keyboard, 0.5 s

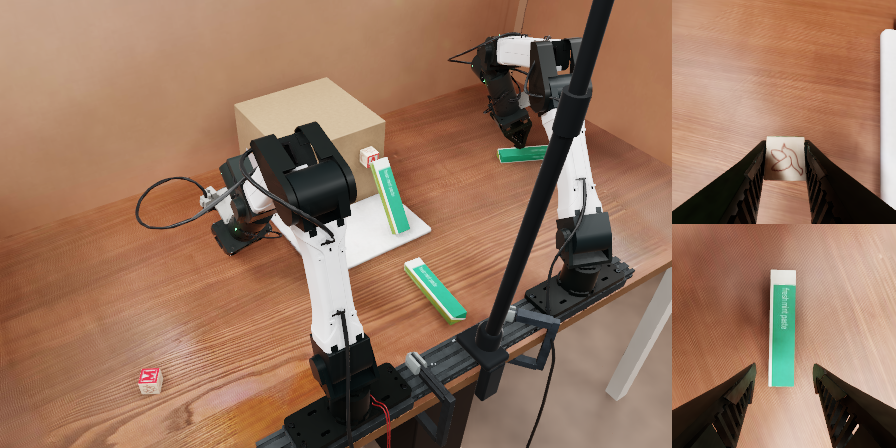R 434 778 1223, 42 90 4, 14 -2 -99, 60. L -214 801 877, -40 80 45, 74 0 67, 31. Camera 844, 0 65 76, 100 1 0

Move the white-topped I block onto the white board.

R> x1 L> d51 f1 s26 k1 q15 j1 x30
